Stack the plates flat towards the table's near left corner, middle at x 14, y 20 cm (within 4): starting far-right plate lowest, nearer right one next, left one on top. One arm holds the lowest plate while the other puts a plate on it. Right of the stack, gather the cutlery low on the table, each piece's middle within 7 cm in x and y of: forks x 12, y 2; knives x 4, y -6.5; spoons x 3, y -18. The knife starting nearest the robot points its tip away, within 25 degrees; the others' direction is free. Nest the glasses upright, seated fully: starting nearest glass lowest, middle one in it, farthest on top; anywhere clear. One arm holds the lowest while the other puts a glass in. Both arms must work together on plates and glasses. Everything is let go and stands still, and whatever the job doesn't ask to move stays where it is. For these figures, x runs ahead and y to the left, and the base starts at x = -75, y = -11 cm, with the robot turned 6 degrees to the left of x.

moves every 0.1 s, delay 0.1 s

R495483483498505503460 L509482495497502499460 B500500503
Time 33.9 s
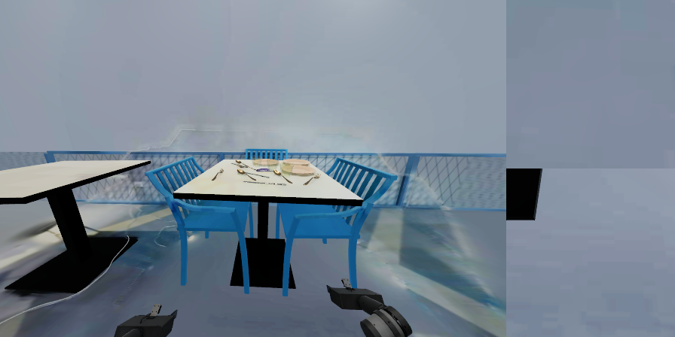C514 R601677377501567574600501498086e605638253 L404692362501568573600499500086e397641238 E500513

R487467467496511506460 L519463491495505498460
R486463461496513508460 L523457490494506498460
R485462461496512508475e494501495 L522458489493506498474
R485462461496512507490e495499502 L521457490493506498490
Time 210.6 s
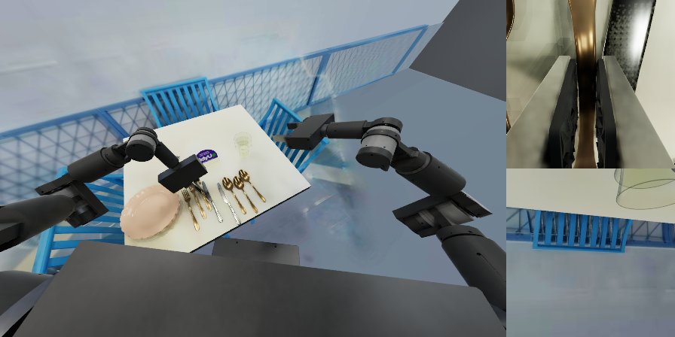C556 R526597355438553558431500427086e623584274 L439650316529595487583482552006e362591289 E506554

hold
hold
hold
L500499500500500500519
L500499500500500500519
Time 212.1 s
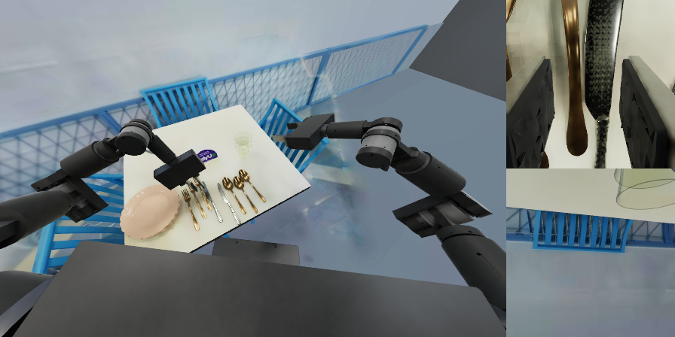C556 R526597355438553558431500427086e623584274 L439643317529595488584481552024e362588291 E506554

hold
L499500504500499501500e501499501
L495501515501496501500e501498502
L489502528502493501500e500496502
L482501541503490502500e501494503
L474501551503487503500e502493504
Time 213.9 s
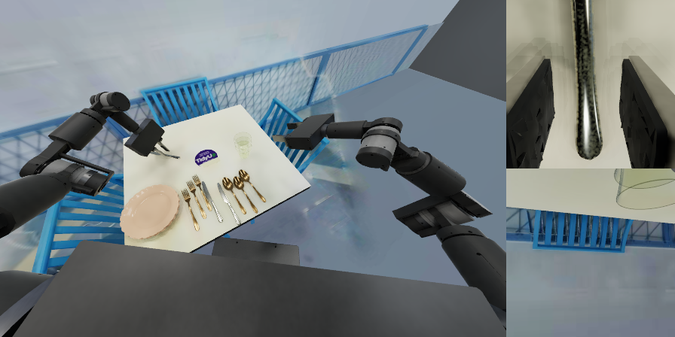C556 R526597355438553558431500427086e623584274 L379647371520598509527486595024e364577297 E506554

L489502500499497499500e501497501
L496500500e499500499
hold
hold
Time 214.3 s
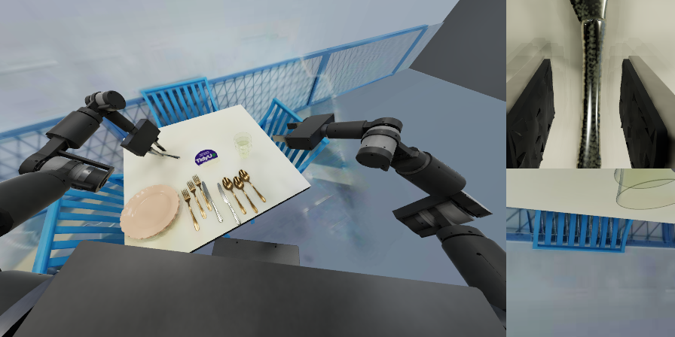C556 R526597355438553558431500427086e623584274 L375648372521597509523486596024e365576298 E506554

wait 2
L500503502e502500501
L499509504e506498504
L499510504e506498504
L499505502e503499502
hold
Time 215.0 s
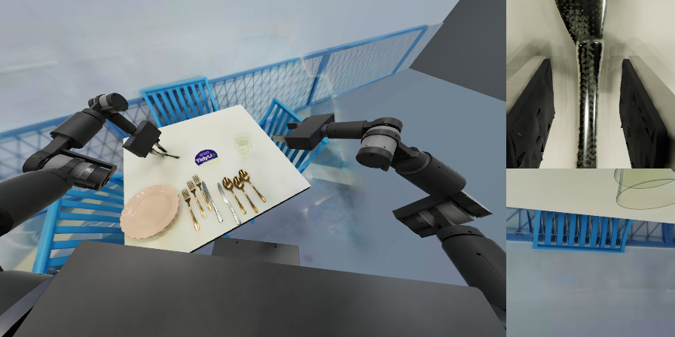C556 R526597355438553558431500427086e623584274 L375651373521597509522486596024e367575299 E506554

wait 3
L500500500
L500501500
L500502501
L500502501
L500502500
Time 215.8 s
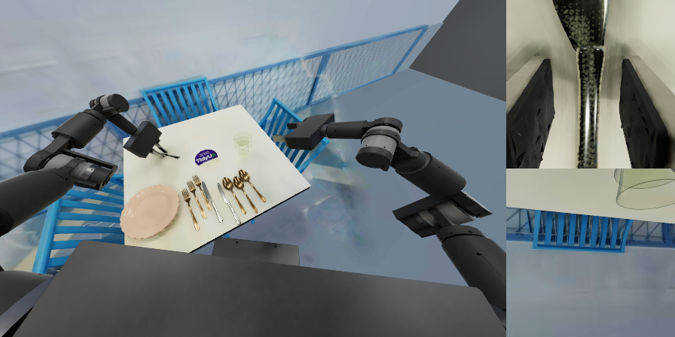C556 R526597355438553558431500427086e623584274 L375652373521597509522486596024e367575299 E506554

hold
L500502500
hold
L500502500
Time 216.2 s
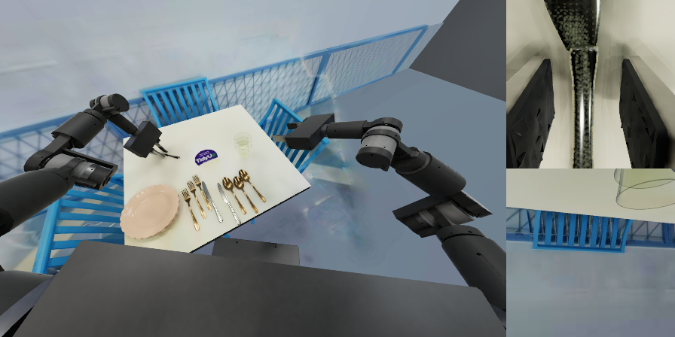C556 R526597355438553558431500427086e623584274 L375652374521597509522486596024e367575300 E506554

L500500500
L500500500
L500500500
L500499499
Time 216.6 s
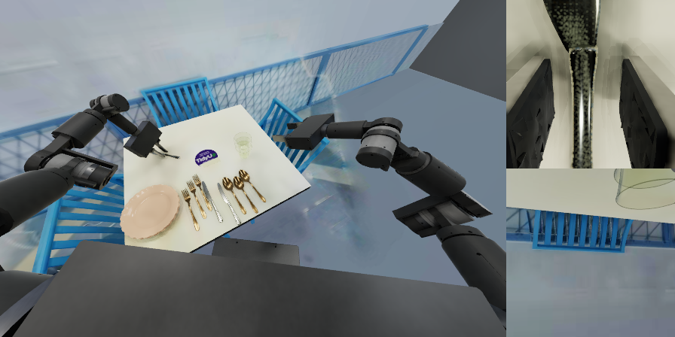C556 R526597355438553558431500427086e623584274 L375652374521597510522486596024e367575300 E506554

L500498499
hold
hold
hold
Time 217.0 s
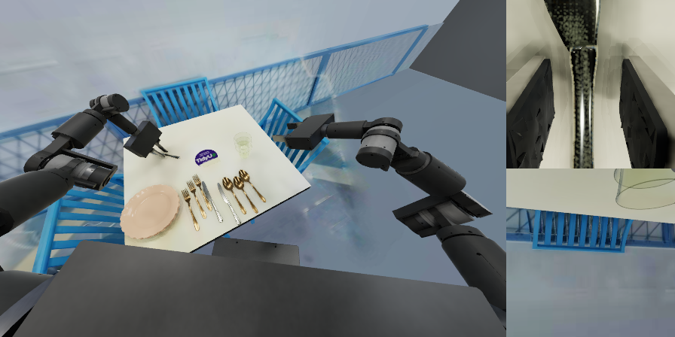C556 R526597355438553558431500427086e623584274 L375652374521597510523485596024e367575299 E506554

hold
L500500500500500500475
L500500500500500500475
L500500500500500500490
L500499500500500500491
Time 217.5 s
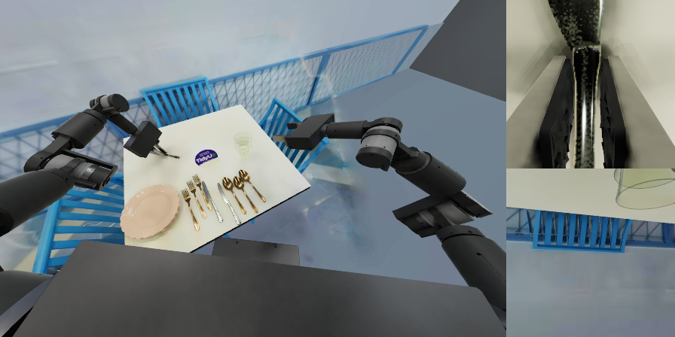C556 R526597355438553558431500427086e623584274 L375652374521597510523486596009e367575299 E506554

L500499500500500500491
L500485500
L500470500
L512464491
L524464482
L527466477
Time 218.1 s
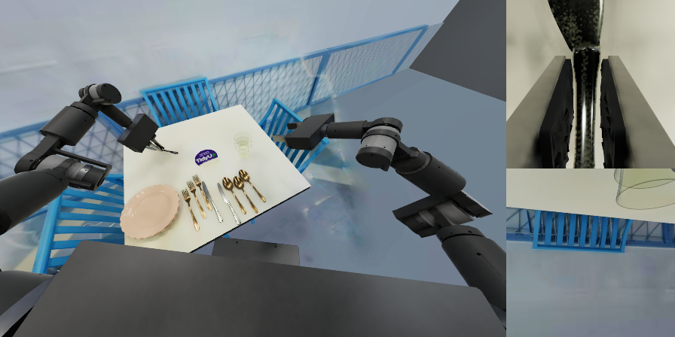C556 R526597355438553558431500427086e623584274 L378640371520597510523485596009e364575298 E506554

L527465478
L527465478
L527465479
L515480488
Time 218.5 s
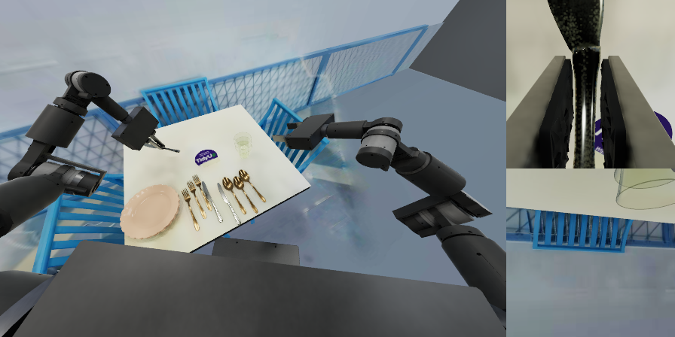C556 R526597355438553558431500427086e623584274 L390625362520597509523486596010e360577294 E506554

L504494497
hold
hold
L507504498500502501491e502502501
L527516492499508504491e508508503
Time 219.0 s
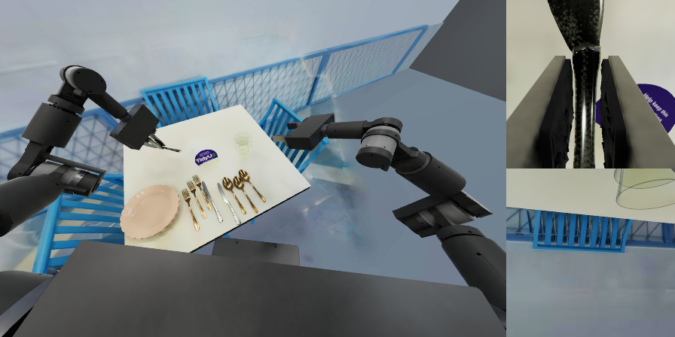C556 R526597355438553558431500427086e623584274 L393622359521597509524486596010e361577295 E506554

L552530481499517507491e516516506
L575541466500524507491e523523505
L590546448500529504491e527528504
L597543431499532501491e531530502
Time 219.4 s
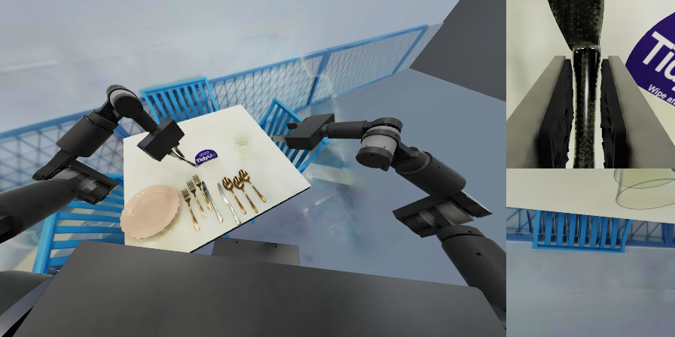C556 R526597355438553558431500427086e623584274 L418635348514599504550489586009e368584296 E506554

L594535418498531497491e532529500
L581523415498528494491e529526497
L560513426497522493491e523521496
L535505452498513495491e514512497
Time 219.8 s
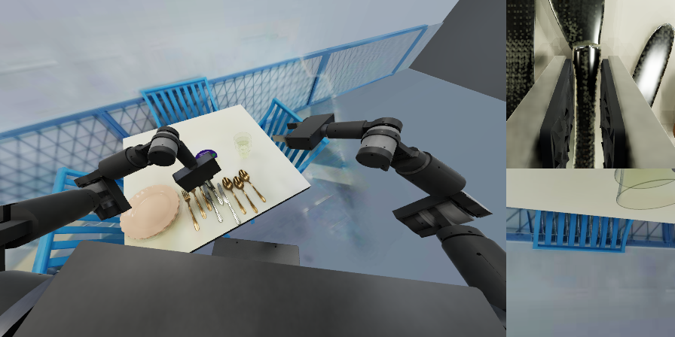C556 R526597355438553558431500427086e623584274 L453648315518598495581488558009e379595296 E506554

L513501481499505498491e506504499
L503499497
hold
hold
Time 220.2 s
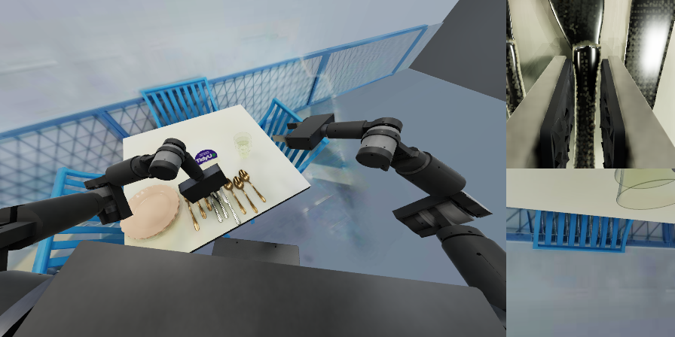C556 R526597355438553558431500427086e623584274 L459650306521597492584487552009e383598295 E506554

hold
L500502500e500501499
L500507500e499503498
L500507500e499503497
L500504500e499501499
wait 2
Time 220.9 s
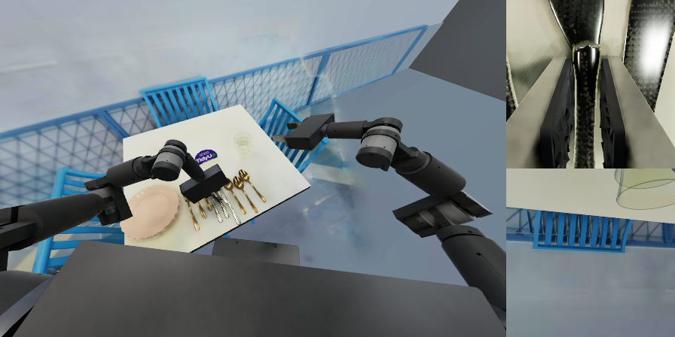C556 R526597355438553558431500427086e623584274 L460651307521597492584486552009e382599295 E506554

hold
hold
L500499500500500500516
L500499500500500500516
L500500500500500500508
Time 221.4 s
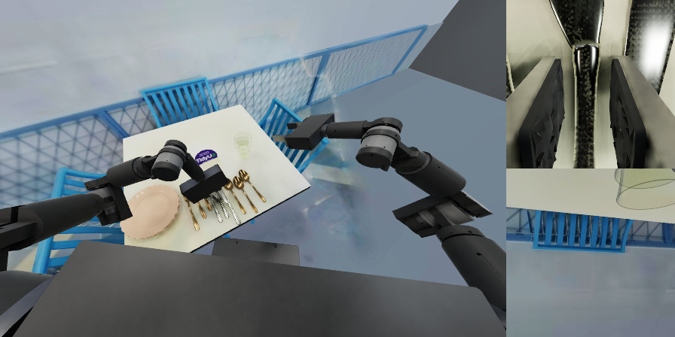C556 R526597355438553558431500427086e623584274 L460651307521597492584486552021e382598295 E506554

hold
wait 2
L500475500
L500451500
L500443501e518484514
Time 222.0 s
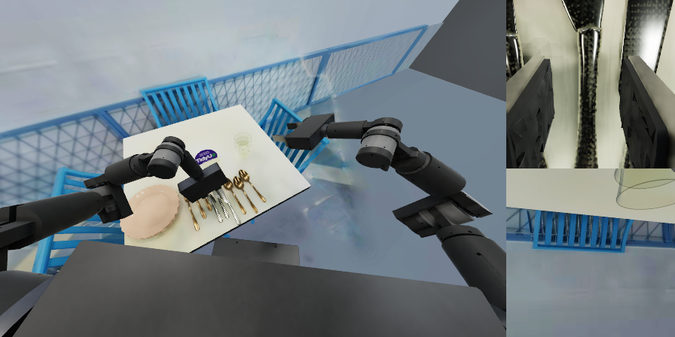C556 R526597355438553558431500427086e623584274 L459645306521597491584487552025e384596297 E506554

L500443501e521484514
L501467500
L501490500
hold
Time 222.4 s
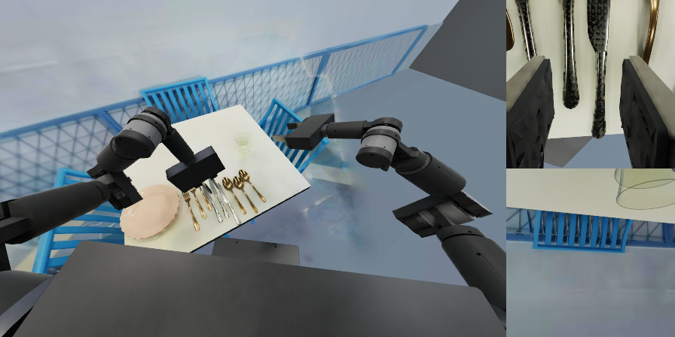C556 R526597355438553558431500427086e623584274 L460627307522597492584485552025e389590302 E506554

hold
hold
hold
hold
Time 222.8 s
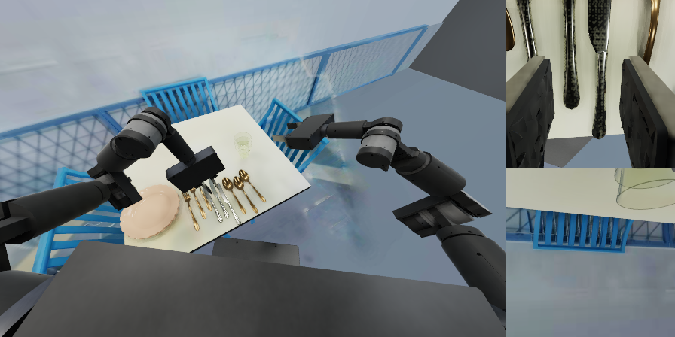C556 R526597355438553558431500427086e623584274 L460627307521597492584485552025e389590302 E506554

hold
hold
hold
hold
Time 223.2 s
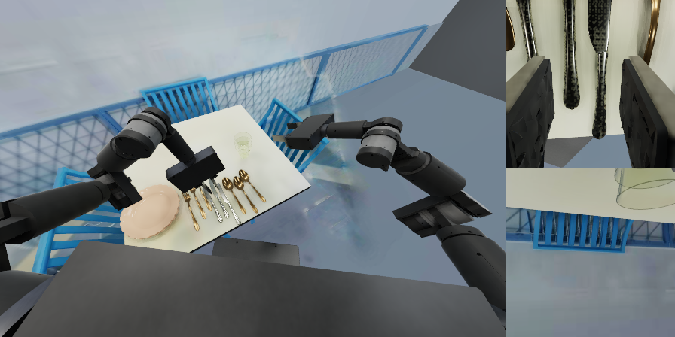C556 R526597355438553558431500427086e623584274 L460627307521597492584485552025e389590302 E506554

hold
hold
hold
hold
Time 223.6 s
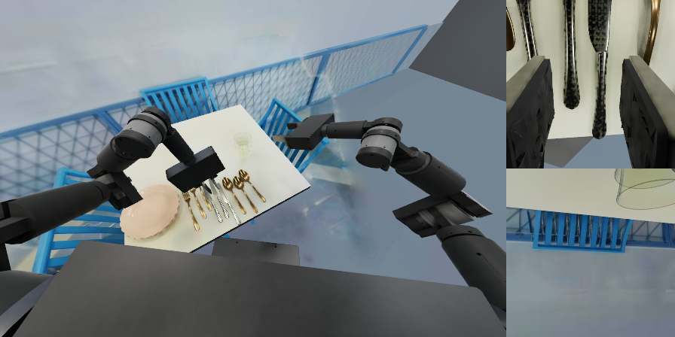C556 R526597355438553558431500427086e623584274 L460627307521597492584485552025e389590302 E506554

done
